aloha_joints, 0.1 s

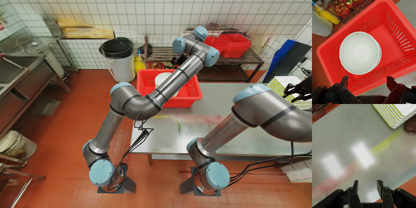R joints 25 -70 64 -85 -85 -212, 412 -813 352, 8 2 -100, -54 -84 -7, 47. L joints 39 -48 25 -63 -71 -201, 633 -126 387, 22 25 -94, -47 -82 -32, 88. Camera -112 10 932, 63 2 -78, 2 -100 -1
[0.684, -0.838, 0.432, -1.107, -1.240, -3.501, 1.00, 0.435, -1.220, 1.113, -1.477, -1.482, -3.705, 0.53]

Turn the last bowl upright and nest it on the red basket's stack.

[0.682, -0.836, 0.424, -1.101, -1.242, -3.502, 1.00, 0.435, -1.220, 1.113, -1.477, -1.482, -3.705, 0.53]
